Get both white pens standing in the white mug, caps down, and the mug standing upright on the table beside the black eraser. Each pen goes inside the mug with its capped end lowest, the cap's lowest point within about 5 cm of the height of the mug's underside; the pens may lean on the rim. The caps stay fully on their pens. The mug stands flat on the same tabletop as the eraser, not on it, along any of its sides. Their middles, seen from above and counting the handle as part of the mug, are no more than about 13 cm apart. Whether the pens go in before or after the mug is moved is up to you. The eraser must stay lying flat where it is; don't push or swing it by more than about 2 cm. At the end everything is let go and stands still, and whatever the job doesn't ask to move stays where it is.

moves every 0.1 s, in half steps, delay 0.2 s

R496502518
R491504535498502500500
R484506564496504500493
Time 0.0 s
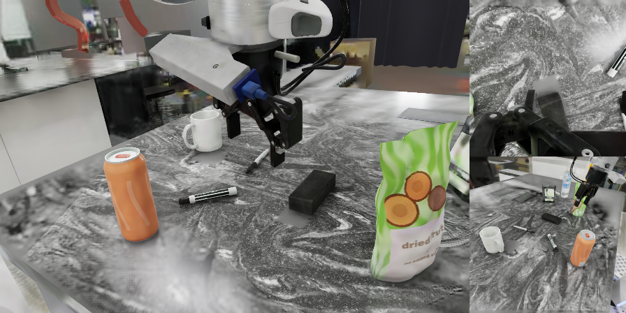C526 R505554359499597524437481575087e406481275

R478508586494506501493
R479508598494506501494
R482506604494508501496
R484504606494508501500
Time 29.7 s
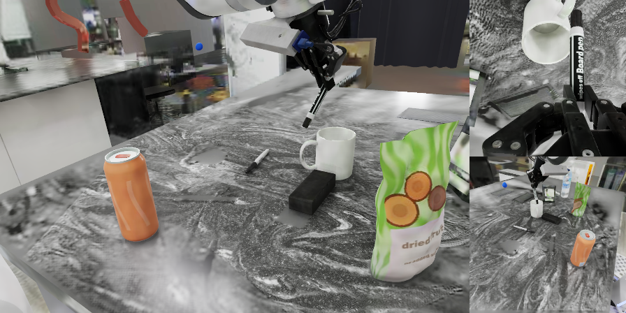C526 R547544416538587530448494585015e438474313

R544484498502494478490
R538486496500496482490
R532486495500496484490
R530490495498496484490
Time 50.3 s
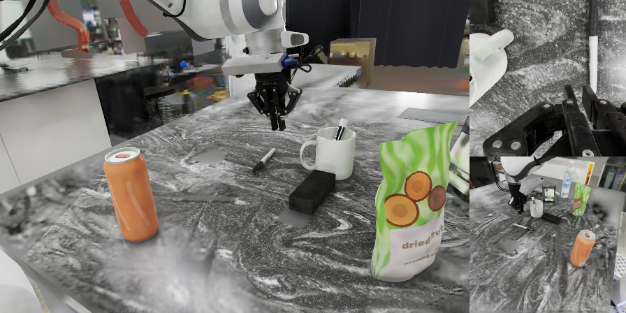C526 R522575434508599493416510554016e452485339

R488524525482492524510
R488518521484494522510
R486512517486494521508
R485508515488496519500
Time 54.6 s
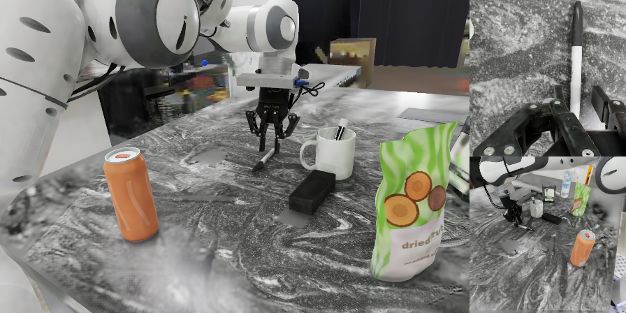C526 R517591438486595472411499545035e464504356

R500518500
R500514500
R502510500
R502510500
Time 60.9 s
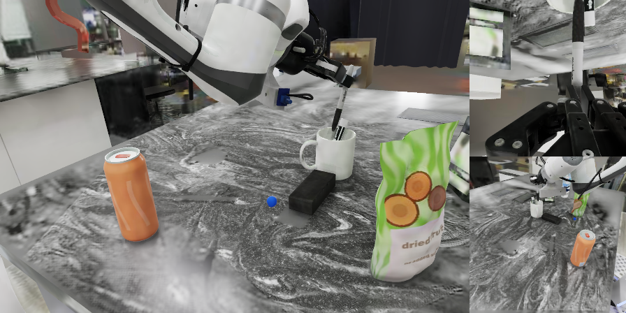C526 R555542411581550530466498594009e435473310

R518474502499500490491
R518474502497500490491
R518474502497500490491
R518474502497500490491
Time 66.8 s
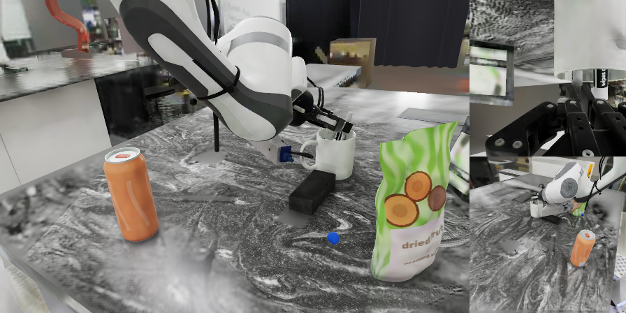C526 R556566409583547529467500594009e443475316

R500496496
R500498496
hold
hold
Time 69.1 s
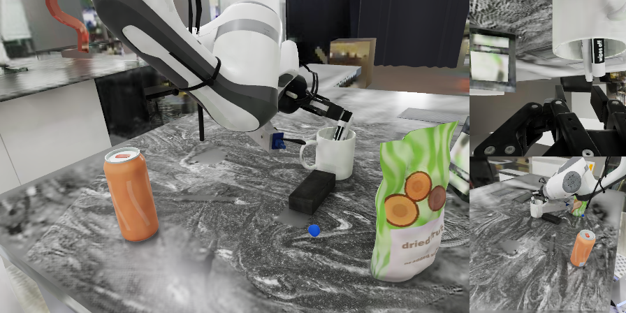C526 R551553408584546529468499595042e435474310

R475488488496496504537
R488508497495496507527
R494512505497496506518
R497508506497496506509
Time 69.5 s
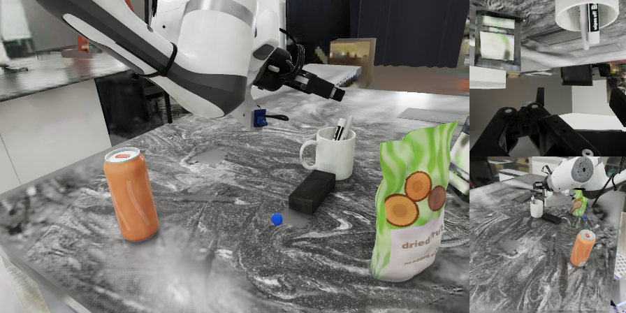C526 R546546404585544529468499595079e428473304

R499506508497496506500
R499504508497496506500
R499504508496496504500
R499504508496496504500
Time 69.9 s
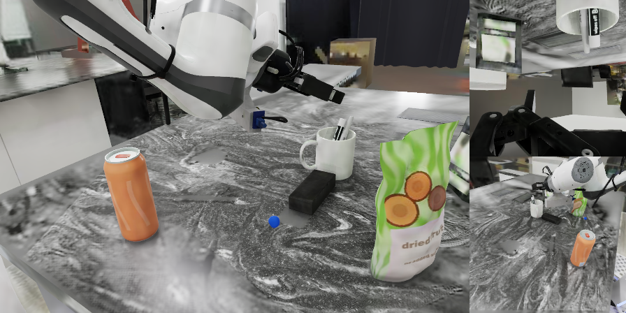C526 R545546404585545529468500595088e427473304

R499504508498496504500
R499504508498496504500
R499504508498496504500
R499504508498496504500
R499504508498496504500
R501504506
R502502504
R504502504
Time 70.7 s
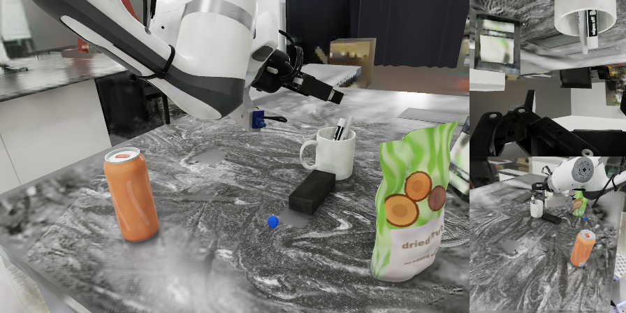C526 R545546405584546530467499594088e427473304

R504502502
R504502502
R504502502
R504502502
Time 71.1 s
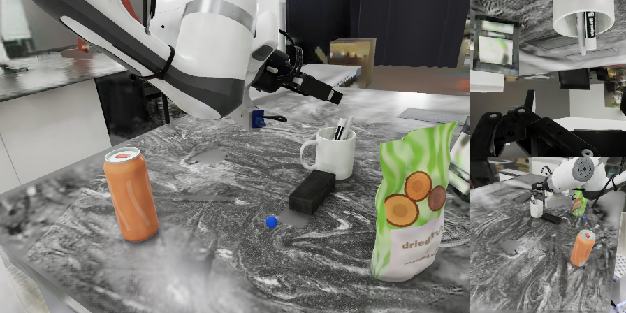C526 R545547405584546530467500594088e427473304

R504502502
R504500502
R504500504
R505500506
R503500506
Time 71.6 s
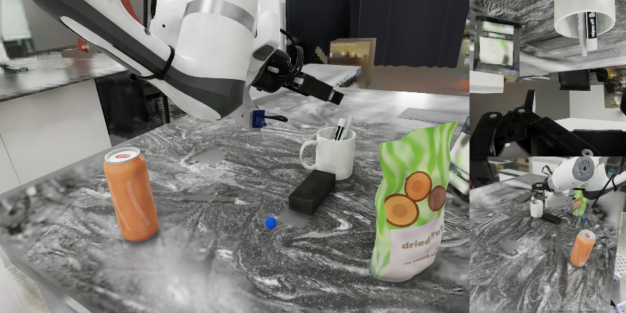C526 R545547404583547530467500594088e427473304

R503500506
R503500506
R503500506
R503500506
R503500506
R503500506
R504498504
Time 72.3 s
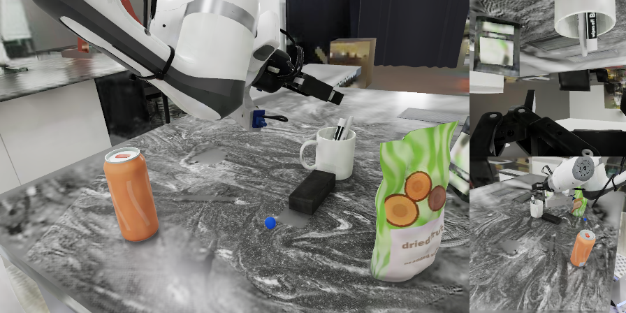C526 R545547405583547530467500594088e427473304

R504498504
R502498502
hold
hold
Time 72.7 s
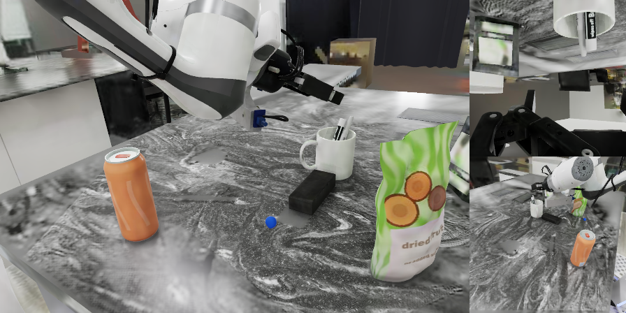C526 R545547405583547530467500594088e428473304

done
